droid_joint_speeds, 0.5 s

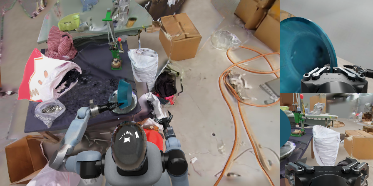R joints -97 79 35 128 9 -13 -5, 428 -215 136, 96 14 -24, 15 -99 3, 103. L joints 45 -44 -8 -91 -57 18 57, 479 79 209, 26 -97 -4, -90 -25 37, 7. Camera -143 -44 1360, 52 -1 -85, -5 -100 -2

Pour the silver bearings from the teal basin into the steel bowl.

[0.00, 0.00, 0.00, 0.00, 0.00, 0.00, 0.00, 0.00, 0.13, -0.04, -0.10, 0.04, -0.18, -0.01, -0.01, 1.00]
